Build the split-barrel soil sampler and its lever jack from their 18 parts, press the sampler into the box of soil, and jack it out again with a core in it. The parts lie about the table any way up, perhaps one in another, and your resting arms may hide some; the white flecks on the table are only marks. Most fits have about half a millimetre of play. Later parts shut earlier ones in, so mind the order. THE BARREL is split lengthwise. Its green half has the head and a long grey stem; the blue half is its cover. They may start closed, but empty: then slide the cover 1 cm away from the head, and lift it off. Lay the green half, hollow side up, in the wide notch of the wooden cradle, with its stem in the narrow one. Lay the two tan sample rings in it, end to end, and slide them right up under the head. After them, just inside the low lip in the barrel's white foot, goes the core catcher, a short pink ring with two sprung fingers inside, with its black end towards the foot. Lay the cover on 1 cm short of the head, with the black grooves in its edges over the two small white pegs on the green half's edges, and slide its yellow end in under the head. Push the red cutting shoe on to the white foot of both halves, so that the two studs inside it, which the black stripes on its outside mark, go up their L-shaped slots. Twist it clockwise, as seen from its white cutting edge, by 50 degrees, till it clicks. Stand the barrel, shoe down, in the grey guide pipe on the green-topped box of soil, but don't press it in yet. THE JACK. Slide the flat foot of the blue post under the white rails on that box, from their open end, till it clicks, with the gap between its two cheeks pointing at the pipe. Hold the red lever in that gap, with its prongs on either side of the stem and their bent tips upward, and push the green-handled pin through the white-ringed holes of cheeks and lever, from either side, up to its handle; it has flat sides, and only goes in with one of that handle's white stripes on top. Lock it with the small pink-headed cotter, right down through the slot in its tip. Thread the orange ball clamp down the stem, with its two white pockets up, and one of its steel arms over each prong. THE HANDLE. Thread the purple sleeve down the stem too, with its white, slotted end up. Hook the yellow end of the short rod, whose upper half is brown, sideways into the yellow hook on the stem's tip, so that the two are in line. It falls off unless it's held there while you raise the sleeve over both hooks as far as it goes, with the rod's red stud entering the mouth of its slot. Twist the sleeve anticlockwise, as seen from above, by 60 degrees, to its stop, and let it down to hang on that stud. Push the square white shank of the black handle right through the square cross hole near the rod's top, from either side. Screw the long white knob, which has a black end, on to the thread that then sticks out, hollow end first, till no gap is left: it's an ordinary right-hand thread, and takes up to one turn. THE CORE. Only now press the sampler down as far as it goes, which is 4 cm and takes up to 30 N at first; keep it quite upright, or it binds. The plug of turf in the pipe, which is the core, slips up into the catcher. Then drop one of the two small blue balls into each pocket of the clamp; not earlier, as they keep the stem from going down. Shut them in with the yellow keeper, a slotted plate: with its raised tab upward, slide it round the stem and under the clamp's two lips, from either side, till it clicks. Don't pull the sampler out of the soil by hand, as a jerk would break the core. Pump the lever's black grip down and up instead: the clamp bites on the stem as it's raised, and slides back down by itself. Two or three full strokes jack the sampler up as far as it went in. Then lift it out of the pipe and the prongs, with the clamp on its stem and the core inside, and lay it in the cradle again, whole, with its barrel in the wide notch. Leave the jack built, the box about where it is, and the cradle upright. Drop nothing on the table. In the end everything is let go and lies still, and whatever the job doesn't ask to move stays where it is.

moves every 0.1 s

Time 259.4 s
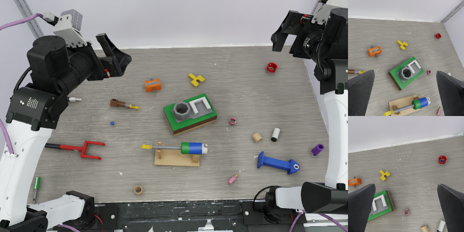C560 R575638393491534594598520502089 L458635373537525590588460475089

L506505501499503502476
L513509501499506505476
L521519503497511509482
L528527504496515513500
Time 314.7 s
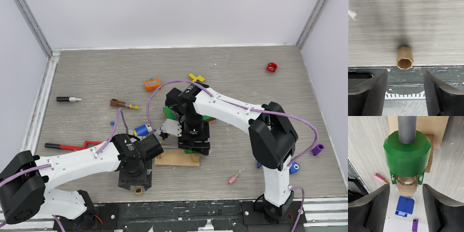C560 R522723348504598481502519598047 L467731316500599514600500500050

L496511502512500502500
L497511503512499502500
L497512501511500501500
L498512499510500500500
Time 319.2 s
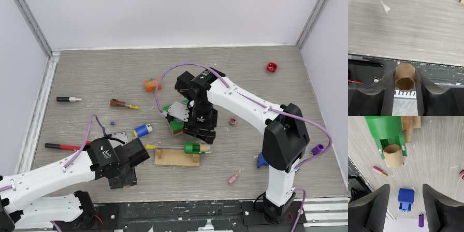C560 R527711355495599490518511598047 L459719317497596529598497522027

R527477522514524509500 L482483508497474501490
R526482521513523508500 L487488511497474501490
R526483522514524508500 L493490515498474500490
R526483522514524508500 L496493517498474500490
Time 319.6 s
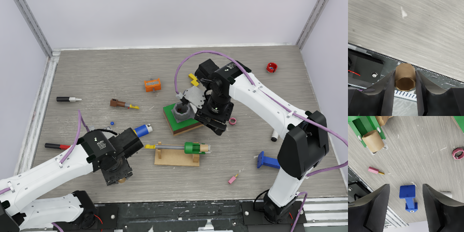C560 R535705360487599502538503592047 L454717320489596525589498546027

R526483522515524509500 L498495520499474499490
R527482522516524509500 L498496523499474499490
R527482521516524509500 L498497525500474499490
R527482521517523509500 L499499527500474498490
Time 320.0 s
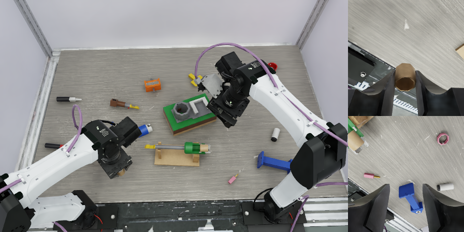C560 R543700365482597516558497581047 L452717326482596520574500568027

R528481520517523509500 L499501529500474498490
R528482520517524509500 L499501531501474498490
R529480519517524509500 L500502533502474497490
R530480519518524508500 L499503534503474497490
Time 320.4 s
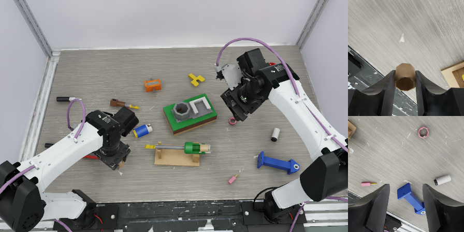C560 R551695368480593532575493566047 L450719333477596513554501584027

R530480518518524508500 L497505535503474497490
R531479517519524508500 L495507536503474498490
R531478516519524508500 L492510535503474498490
R532477516520524508500 L490512534502474498490
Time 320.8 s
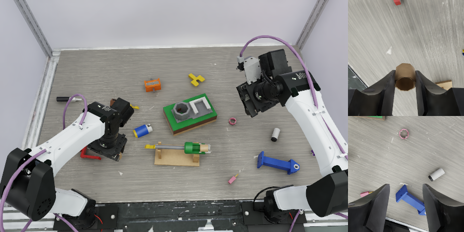C560 R561690370483586548588491547047 L446723341474596507530501595027

R532477514520523508500 L487516531502474499490
R533477513520523507500 L485520530502474499490
R534476512520523507500 L490524525502480499490
R532475511520522507500 L493526520502485499490
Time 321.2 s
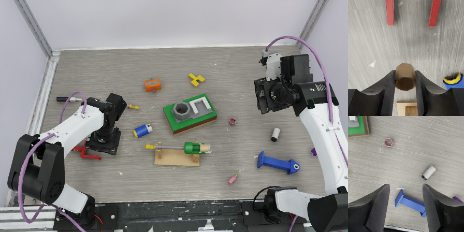C560 R569685371488579560595493529047 L442729347473596501508502600027

R524480511517517505500 L498521512502492499490
R521482510516515504500 L499517506501495499490
R519484510515514504500 L500511505501497499490
R521485509514514503500 L500509504
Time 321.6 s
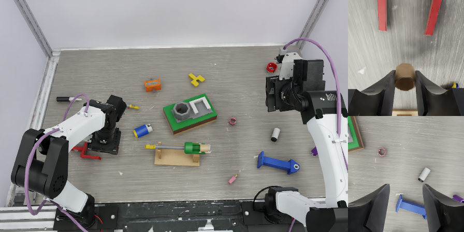C560 R575681370494571570599496513047 L441734349473596501502499600027

R519485509514512503500 L499509502
R516485509513510502500 L499507500
R515486509512509502500 L499505499
R514487508511509501500 L499504500
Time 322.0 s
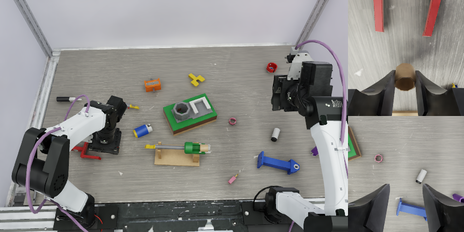C560 R579678370498567574600498504047 L441735350473596502501498600027

R514487508511508501500 L499504499
R513488507511508501500 L498504499
R514488507511508501500 L498503498
R512489508510507501500 L499502499
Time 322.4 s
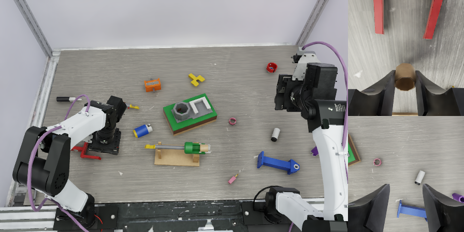C560 R581677370501564577600499499047 L441736350473596501501499600027

R510491509509505500500
R508492510508504500500
R507493509508503499500
R507493509507503499500
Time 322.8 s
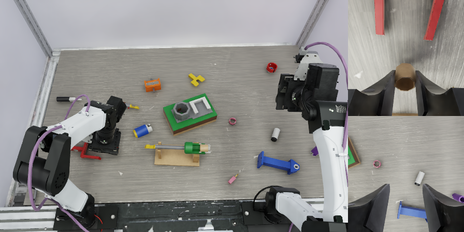C560 R581676370502563577600500498047 L441736350473596500500500600027

R507493509507503499500
R506492508507503499500
R504492507506502499500
R502494505504501499500
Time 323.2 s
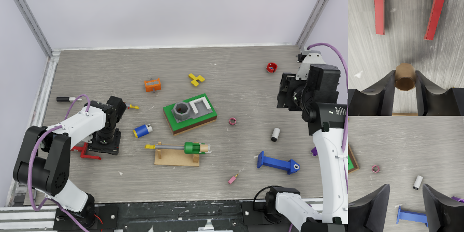C560 R582676371503560580600500496047 L441736350473596500500500600027

R501496504
R501499502
hold
hold
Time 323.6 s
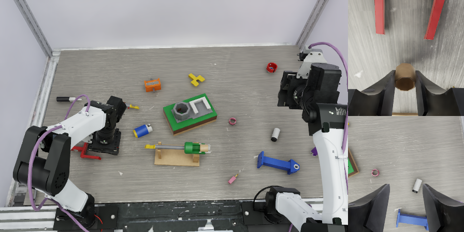C560 R583674372504558582600499495047 L441736350473596500500500600027

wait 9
L500502500
L500505500500501500490
L500508500
L500510500
L500511499
L500509500
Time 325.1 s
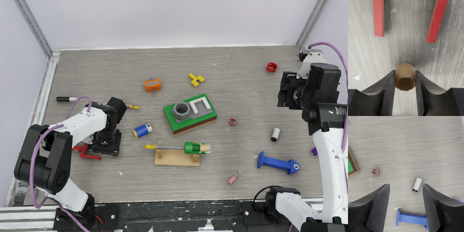C560 R583675372504559581600499495047 L441738350473596500500500600027

L500507500
L500505500
L500504500
L500503499
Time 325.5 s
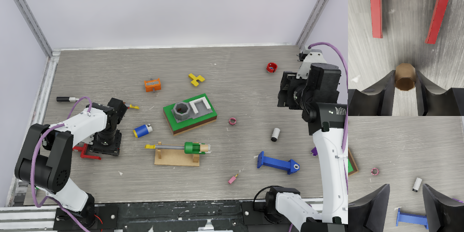C560 R583675372504559581600499495047 L441739350473596500500500600027

L500503499
L499502499
hold
hold
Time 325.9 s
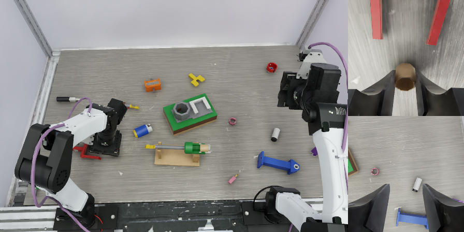C560 R583675372504559581600499495047 L441740350473596500501500600027

hold
L500501500500501500522
L500500500500500500522
L500500500500500500519
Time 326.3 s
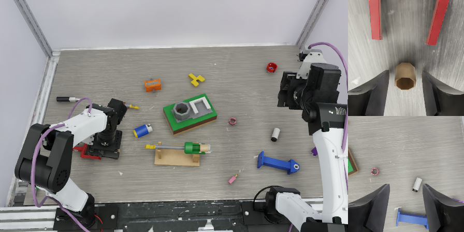C560 R583675372504559581600499495047 L441740350473596501502500600047

hold
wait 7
R494500505501499499500 L502493503501500499500
R488500509502498498500 L504485506502501499500
R475502515503495497500 L505478506
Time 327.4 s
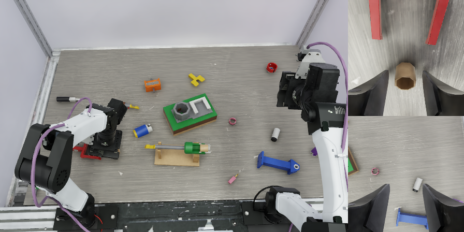C560 R581675373503559581600498497047 L441739350473596501502500600047

R465502521505493496500 L505471506
R467503521505495497500 L505472503
R466505519505496498500 L503468500502503498500
R466505518506497498500 L502466499503505497500
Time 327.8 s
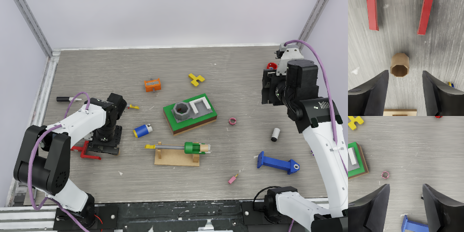C560 R570676377497557582600495508047 L442734352474597502502499600047

R460504517506495499500 L501462500503507496500
R457504514507495499500 L499465499504511495500
R456504512507495500500 L496470497504514496500
R456504510507495501500 L495475494504517496500
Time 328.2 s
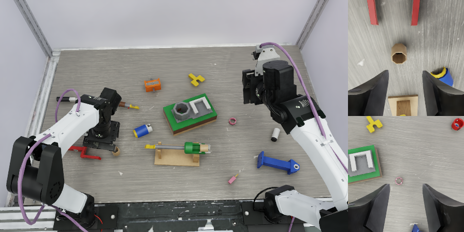C560 R557677379490554584598493517047 L441726352477597507509495600047

R455503507507495501500 L495477495505518497500
R455503505507496502500 L494478496506519497500
R455504502507496502500 L494479497506519497500
R455504498507496503500 L494481497507520498500
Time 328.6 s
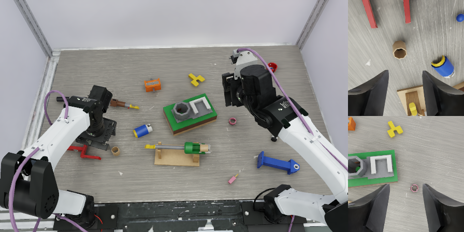C560 R541678379480549585596492528047 L439720351482597516525489596047

R456504496507496503500 L494482498508520499500
R456503494507496503500 L495483498509520500500
R456503491506496504500 L495482501510520500500
R456504489506496504500 L495482503511519501500
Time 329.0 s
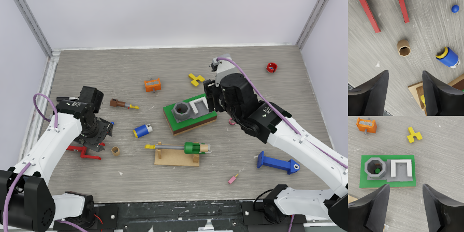C560 R527679376471545584593492536047 L436716350486596524540484590047

R457505487506497504500 L494482505512519501500
R457506485506497504500 L494483505512519502500
R458506484505497505500 L494482506513519502500
R459506484505497505500 L494482507513519503500
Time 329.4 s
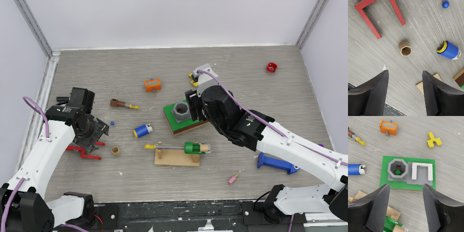C560 R514681371464542583590492543047 L434712349488594531552479583047

R459507484505497506500 L494482508514519504500
R459509483505497506500 L494481509514518505500
R458511482504497506500 L493481509515518505500
R459512482504497506500 L493479511515518506500
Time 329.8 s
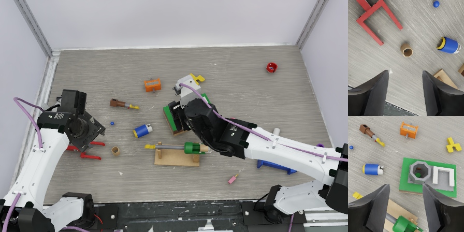C560 R501684364456538581586493550047 L431708349489591541565475572047

R459513482504497506500 L492477512516517507500
R460514481503497506500 L493475513516517507500
R461516482503498507500 L493473514517517508500
R461518482503498507500 L492470515517517509500
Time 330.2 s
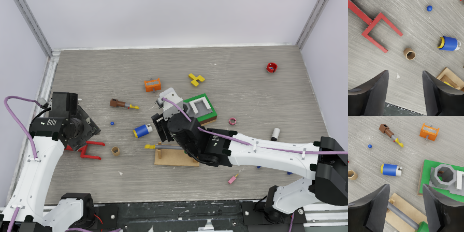C560 R489689358449536578583494556047 L428704349490586550576474560047

R462520483503498507500 L492468516518517510500
R463523484502498507500 L492466518518516510500
R464525485502499507500 L492463519519515511500
R465526485502499507500 L492461520520515511500
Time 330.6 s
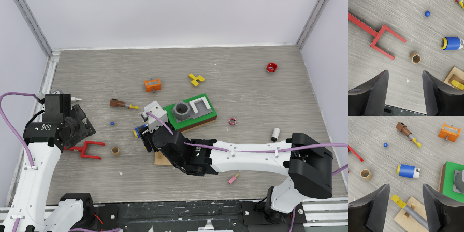C560 R476698353444534576579495561047 L424700350489581558586478546047

R466527485502499507500 L491456522521515512500
R466527485502499507500 L490453524521515512500
R468525486502499508500 L490451525520514513500
R469525486502499508500 L490447529520514513500
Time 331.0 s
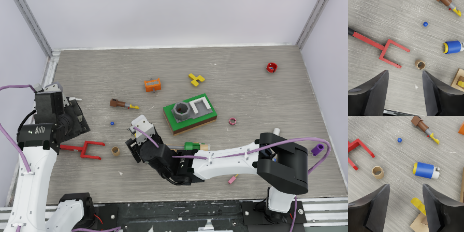C560 R467708349441533574577496564047 L421694352488575565592483536047

R469524485502499509500 L489444532520513514500
R470522485502499510500 L489443534519513514500
R470523484502499510500 L490449533517511513500
R472521485502499510500 L492456528515510511500
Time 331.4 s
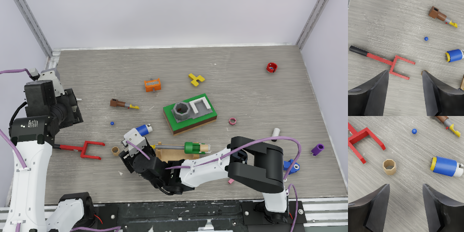C560 R459721344437531571574496567047 L417683358487567573597493524047

R474517487502499510500 L493462524514508510500
R478510489501500510500 L495466521513506508500
R481504494501501509500 L497468519513505506500
R483501498501501509500 L498470518512504505500
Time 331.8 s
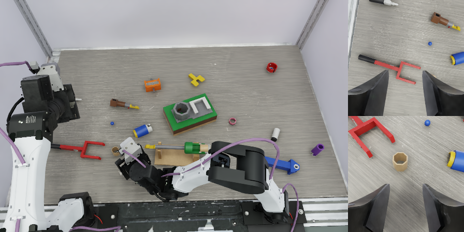C560 R454729342435529570573498568047 L415680360486565575598499519047

R485500500501501508500 L498472517512504504500
R489502500501501506500 L498473516512503503500
R491503500500501505500 L498473516512503503500
R492499500500501505500 L499474515512503502500
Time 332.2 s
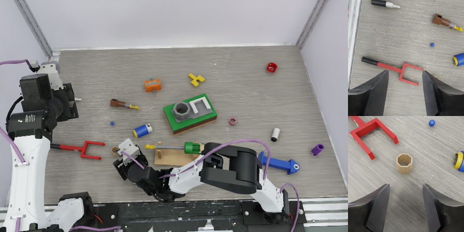C560 R451732342435528570573499568047 L414680361485565575598501518047

R493499500500501504500 L501474515511503502500
R494499501500501503500 L501474514511502501500
R495501503 L501474514511502501500
R496502503 L502475513511502501500
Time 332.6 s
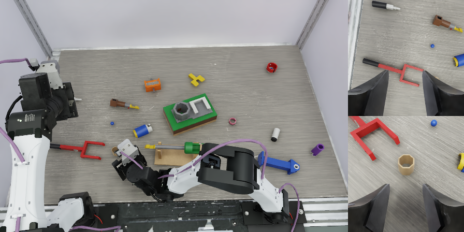C560 R450733343434527570573500568047 L414678362485563576598502517047

R497501503 L502477512510502501500
R497499502 L501483510508501500500
R496496501500501503500 L501490506505501500500
R496496500500501503500 L501496502
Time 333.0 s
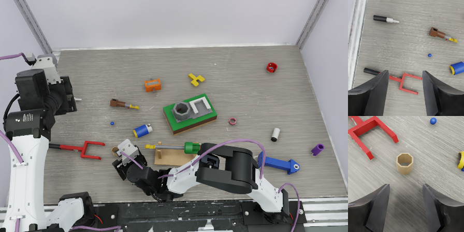C560 R451734343435528571573499568047 L414674365486557581599501516047

R496496500500501503500 L501499500
R497497500
R498498500 L500501498
R498498500 L500501498
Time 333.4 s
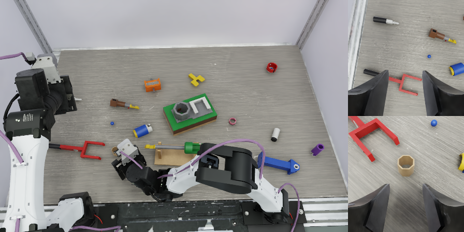C560 R450733343435527571573500568047 L414673365486557581599501516047

R499498500 L500501498
L500501498
L500501498
L500501498
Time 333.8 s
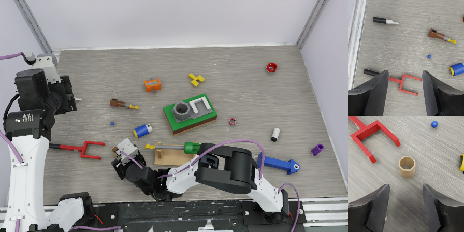C560 R449733343434526571573501568047 L414673365486556581599501516047

L500502499
L500502499
L500502499
R494499504 L500502499
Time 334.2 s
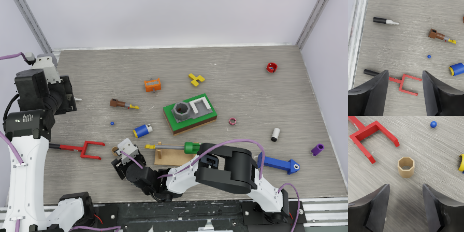C560 R450733344435526571574501567047 L414673365486556582599501516047

R487497508500501501500 L500502499
R484501512 L500502499
R487508514499501498500 L500502499
R496514513498501496500 L500502499
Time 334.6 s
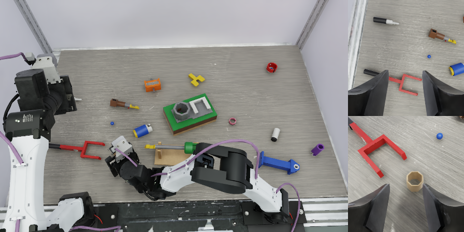C560 R444731346434523572574504567047 L414673365486556581599501516047

R500517512498501495500 L500502499
R501516510498500495500
R499514508499499495500
R499514508499499495500
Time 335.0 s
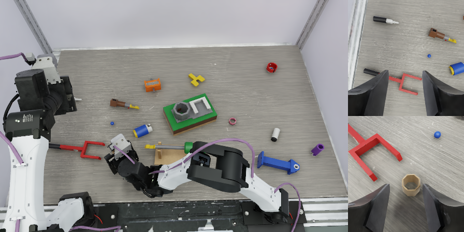C560 R443734348436524573576503565047 L414673365486557581599501516047

R500514507499499495500
R501515507499498495500
R502514505499498495500
R502512504499498496500
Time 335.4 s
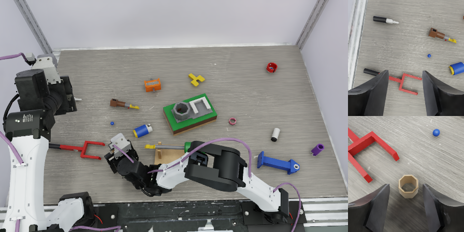C560 R443736350437525574577502564047 L414673365486557581599501516047

R501509502499498496500
R500506501499497497500
R500505501499497497500
R501506501499497497500
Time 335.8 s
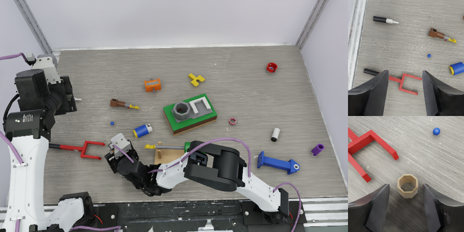C560 R443736350437526573576502565047 L414673365486557581599501516047

R501505501499498497500
R501504501499498497500
R501503500
hold
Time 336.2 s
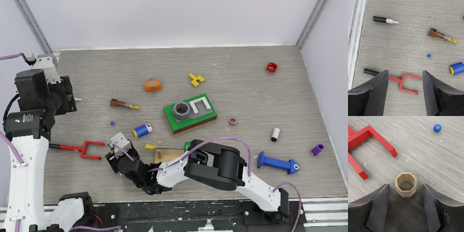C560 R443738350436528572575501566047 L414673365486557581599501516047

hold
R500498500
R500498500
R500498500
R500498500
R500498500
R500498500
R500498500
R500498500
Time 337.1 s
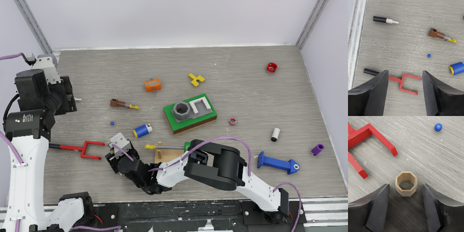C560 R443738350436529571575501566047 L414673365486557581599501516047

R500498500501501501469
R500498500501501501469
R500498500501501501477
R500498500500501500490
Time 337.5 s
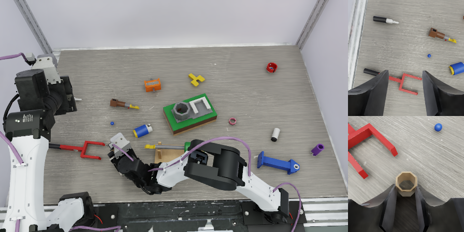C560 R443738350436529571575501566026 L414673365486557581599501516047

R500498500500501500490
R500498500500501501490
hold
hold
hold
